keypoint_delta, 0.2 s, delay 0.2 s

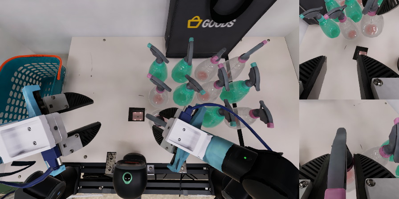R 28 390 45, -63 65 42, 45 -14 88, 31. L -141 315 55, 58 70 41, 26 32 -91, 43. Camera 583, -1 96 28, 100 1 0

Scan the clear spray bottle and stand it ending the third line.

R524511493537495559519506500 L500500500501502496499499504
